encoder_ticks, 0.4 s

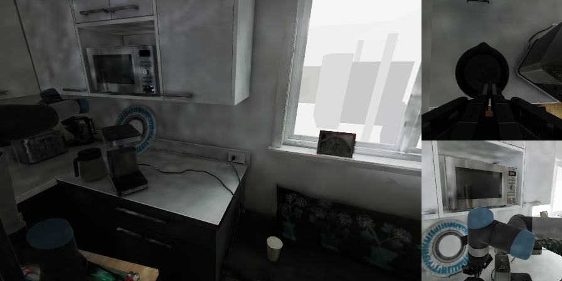R joints -144 -76 79 -106 -105 35, 477 438 467, 32 -8 -94, -2 -100 8, 4. Camera -304 -721 868, 87 35 -35, 37 -93 -1
414,1184,2950,844,853,2451,4

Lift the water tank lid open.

379,928,3404,263,704,2296,0
